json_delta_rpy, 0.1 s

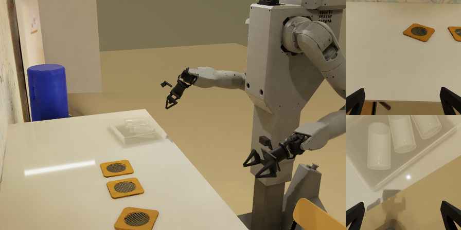R 401 -474 190, 45 -28 -85, -53 -85 0, 89. L 366 385 187, 93 -1 -38, -1 -100 0, 89. Base. Head 0 38. Camera 1127 1557 912, -33 -88 -34, -94 35 0

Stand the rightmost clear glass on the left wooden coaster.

{"base": {"forward": 4.0, "left": 3.0, "turn_left": 0.0}}
